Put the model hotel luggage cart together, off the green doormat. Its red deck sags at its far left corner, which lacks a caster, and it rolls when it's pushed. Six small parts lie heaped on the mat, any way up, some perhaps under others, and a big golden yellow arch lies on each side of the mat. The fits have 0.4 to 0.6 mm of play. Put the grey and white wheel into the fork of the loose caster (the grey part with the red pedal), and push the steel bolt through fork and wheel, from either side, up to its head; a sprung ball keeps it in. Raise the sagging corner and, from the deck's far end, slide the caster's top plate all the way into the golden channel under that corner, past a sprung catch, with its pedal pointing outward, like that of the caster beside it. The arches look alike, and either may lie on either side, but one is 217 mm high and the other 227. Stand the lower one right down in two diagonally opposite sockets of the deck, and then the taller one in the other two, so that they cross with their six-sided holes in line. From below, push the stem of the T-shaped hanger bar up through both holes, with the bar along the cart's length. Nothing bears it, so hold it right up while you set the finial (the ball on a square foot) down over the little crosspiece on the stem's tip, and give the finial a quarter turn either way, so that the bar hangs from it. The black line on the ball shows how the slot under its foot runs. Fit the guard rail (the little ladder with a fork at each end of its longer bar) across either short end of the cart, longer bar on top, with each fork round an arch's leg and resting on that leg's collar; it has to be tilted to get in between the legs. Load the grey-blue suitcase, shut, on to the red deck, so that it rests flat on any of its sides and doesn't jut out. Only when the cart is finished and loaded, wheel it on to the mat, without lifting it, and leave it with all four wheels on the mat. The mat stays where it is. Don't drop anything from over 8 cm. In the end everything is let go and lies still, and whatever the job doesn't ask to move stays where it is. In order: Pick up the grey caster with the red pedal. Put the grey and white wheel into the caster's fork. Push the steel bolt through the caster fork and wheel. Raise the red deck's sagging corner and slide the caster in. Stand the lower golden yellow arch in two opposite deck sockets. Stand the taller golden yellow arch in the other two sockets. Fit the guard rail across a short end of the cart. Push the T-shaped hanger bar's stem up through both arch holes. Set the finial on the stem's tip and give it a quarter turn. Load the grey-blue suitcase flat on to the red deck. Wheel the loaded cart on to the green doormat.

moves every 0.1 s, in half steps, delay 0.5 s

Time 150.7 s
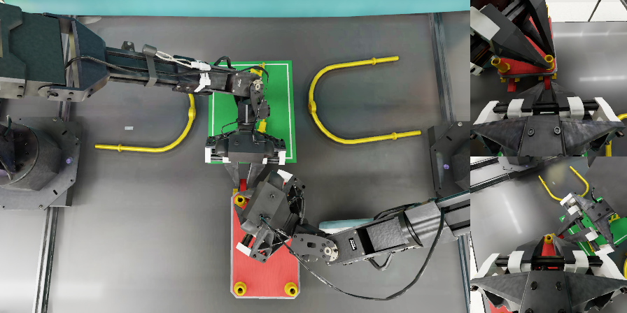C576 R497648266433564538549499587016 L500661272494563423400496504011

R502512501 L500512500
R503512502 L500512500
R503512502 L500512500
R503512502 L500512500
R503512502 L500510500
R503510502 L502508501
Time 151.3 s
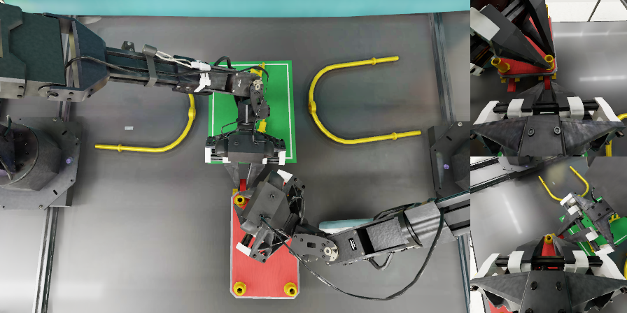C576 R497648266433563538549499587016 L499661272494563423400496504011

R503510502 L502506501
R503508502 L502506501
R503506502 L499506502
R502504501
R502504501
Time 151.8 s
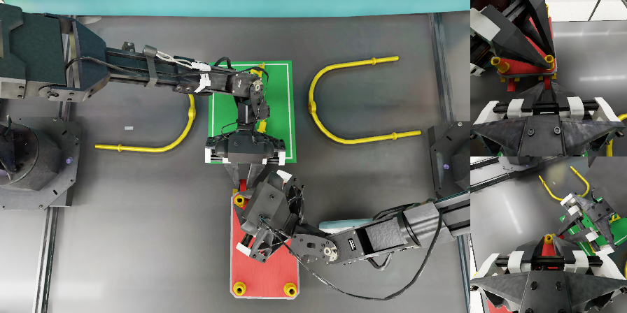C576 R497648266433563538548498588016 L500661272494563423400496504011

R502504501
hold
hold
hold
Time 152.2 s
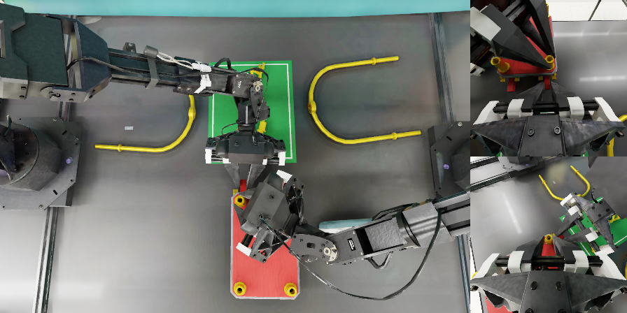C576 R497649266433563538548498588016 L500662272495563423400496503011

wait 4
R502502501500500500521 L499502502499500502518
R502502501500500500521 L500500500499500502518
R500500500500500500517 L499500502500500500514
R500496491 L498500503
R501496487 L496502502
R501496487
R500496488
R500496491
R499496493
